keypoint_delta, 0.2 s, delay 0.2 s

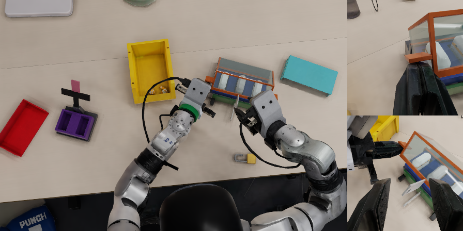R 170 763 236, -49 53 69, 81 -1 58, 41. L 92 837 319, 48 32 82, 86 0 -51, 0. Camera 930, 0 96 26, 100 0 0

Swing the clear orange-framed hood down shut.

R542513481478520434455515469 L498535490499499501499499501
